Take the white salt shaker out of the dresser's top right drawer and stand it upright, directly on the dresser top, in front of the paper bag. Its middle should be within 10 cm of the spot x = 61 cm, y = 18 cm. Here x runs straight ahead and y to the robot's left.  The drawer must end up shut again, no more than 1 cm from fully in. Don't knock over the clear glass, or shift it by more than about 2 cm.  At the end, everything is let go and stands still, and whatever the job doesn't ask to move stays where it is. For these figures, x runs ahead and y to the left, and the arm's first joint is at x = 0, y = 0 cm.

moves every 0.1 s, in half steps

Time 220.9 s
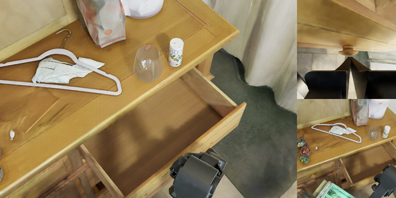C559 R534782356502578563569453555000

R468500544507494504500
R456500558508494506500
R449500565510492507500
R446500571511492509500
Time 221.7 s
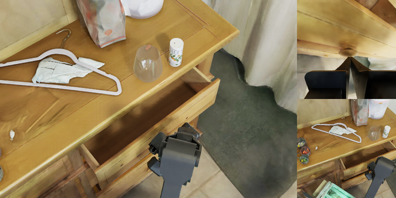C559 R514782381487568572568453556000

R444502572511494509500
R447502569510494507500
R450504567510494507500
R456504555508494506500
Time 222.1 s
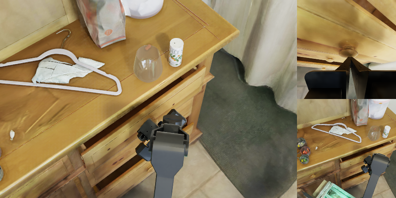C559 R503782395479561576568453556000

R466504546507496504500
R477504531
R482504525501498501500
R490506515
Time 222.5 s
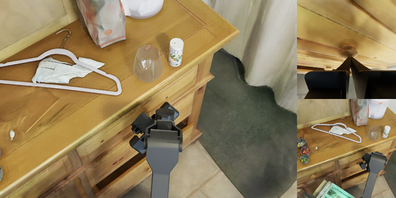C559 R498782401476558578567452557000

R493504513501500501500
R497504506
R503506500
R503506500
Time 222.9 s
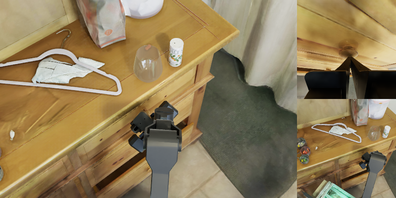C559 R498782402475557578568453556000

R503506500
R501504501
R501504501
R504504502
R504504502
R501506501
R501504501
R501504501
R504504502
R504504502
R501504501
R506498492499502499514
R509494480499500499508
R518482455497500500532
R521462441500500500521
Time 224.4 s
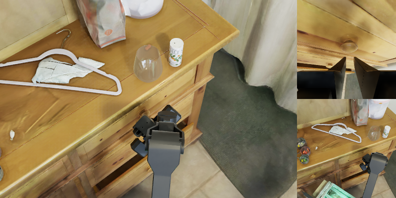C559 R501780396477559577569454556026

R521460438500500500540
R520466443500500500524
R514476459501500501524
R509486475500500500508
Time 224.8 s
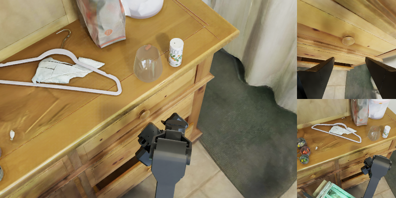C559 R504774386477559578569454556067

R504492490501500499505
R500496497
hold
hold
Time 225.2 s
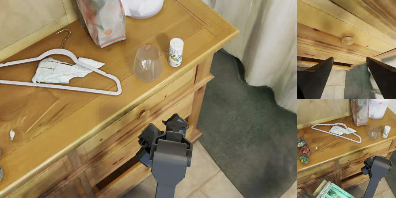C559 R505773385477558578569453555068

hold
hold
hold
hold
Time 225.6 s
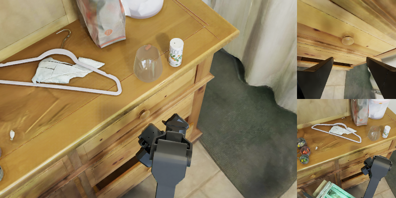C559 R505773385477558578569453555068

hold
hold
hold
hold
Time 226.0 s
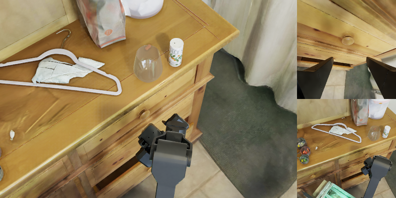C559 R504773385477558578569453555068

hold
hold
hold
hold
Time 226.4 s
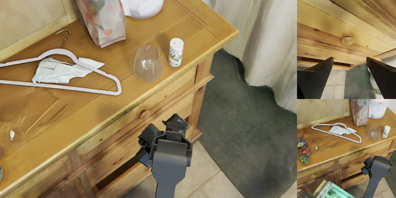C559 R504773385477558578569453555068

done
